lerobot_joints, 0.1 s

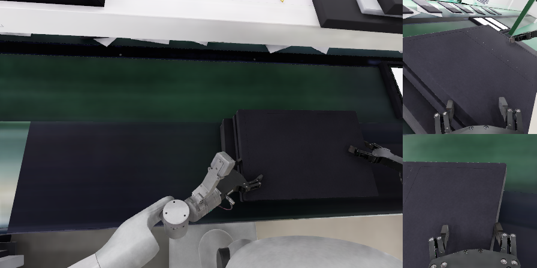R joints -46 38 44 -114 42 44 43, 321 -392 147, 67 42 -62, 30 -91 -29, 71. L joints 9 55 50 -126 -49 2 1, 259 -11 140, 49 -83 -28, -73 -56 40, 71. Camera 157 198 753, 33 -12 -94, -5 -99 11
{"right_j1.pos": -46.0, "right_j2.pos": 38.3, "right_j3.pos": 44.0, "right_j4.pos": -114.4, "right_j5.pos": 42.4, "right_j6.pos": 43.6, "right_j7.pos": 43.4, "right_grip.pos": 100, "left_j1.pos": 9.4, "left_j2.pos": 54.7, "left_j3.pos": 49.7, "left_j4.pos": -126.5, "left_j5.pos": -48.7, "left_j6.pos": 1.8, "left_j7.pos": 0.6, "left_grip.pos": 100}

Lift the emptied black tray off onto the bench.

{"right_j1.pos": -40.0, "right_j2.pos": 39.7, "right_j3.pos": 40.2, "right_j4.pos": -117.7, "right_j5.pos": 45.2, "right_j6.pos": 49.2, "right_j7.pos": 38.6, "right_grip.pos": 100, "left_j1.pos": 7.1, "left_j2.pos": 58.2, "left_j3.pos": 45.7, "left_j4.pos": -127.7, "left_j5.pos": -54.5, "left_j6.pos": 3.2, "left_j7.pos": -1.2, "left_grip.pos": 99}
